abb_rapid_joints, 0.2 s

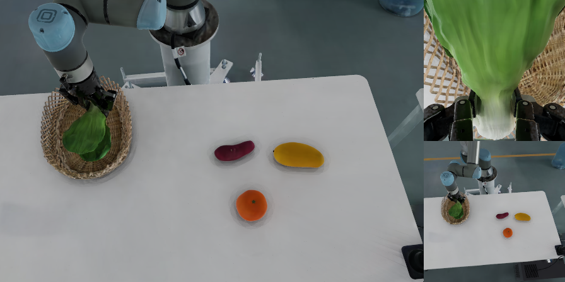R joints 104 -95 -123 -52 90 3, 462 -19 89, -1 0 -100, 20 -98 0, 38. Camera 802 439 864, -43 -18 -89, -39 92 0
MoveAbsJ [104.2,-95.0,-123.4,-51.9,90.3,2.9], vmax, fine, tool0;
g_MoveTo 38.1;

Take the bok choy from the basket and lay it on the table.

MoveAbsJ [108.7,-89.5,-118.9,-61.5,90.3,7.4], vmax, fine, tool0;
g_MoveTo 0.0;
